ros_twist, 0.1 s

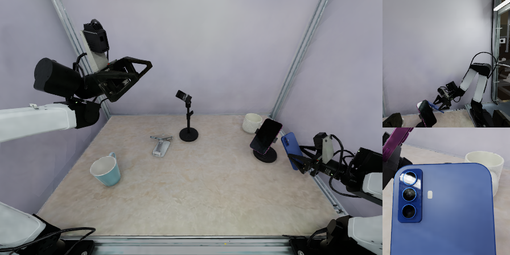R 298 -426 127, 83 51 -22, 53 -85 3, 72. L 274 125 460, -10 -95 28, -99 10 0, 91. Camera -84 1 575, 77 0 -64, 0 -100 0

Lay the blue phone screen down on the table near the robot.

right_twist: {linear: {x: -0.092, y: 0.051, z: 0.144}, angular: {x: 0.17, y: 0.03, z: -0.06}}
right_gripper: {position: 0.052}
left_twist: {linear: {x: 0.000, y: 0.000, z: 0.000}, angular: {x: 0.00, y: 0.00, z: 0.00}}
left_gripper: {position: 0.092}
